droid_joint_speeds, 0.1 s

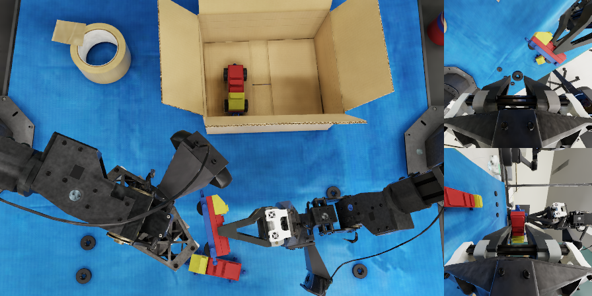R joints 26 20 44 18 -64 -98, -158 -7 139, -17 99 -2, 0 2 100, 31. L joints -21 9 -1 0 84 -67, -141 102 187, 2 3 -100, -69 -72 -4, 27. Camera -162 14 789, 21 -2 -98, 2 -100 2

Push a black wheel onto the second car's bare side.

[0.00, 0.00, 0.00, 0.00, 0.00, 0.00, 0.70, 0.02, 0.77, -1.19, 0.00, 0.37, -0.17, 0.72]
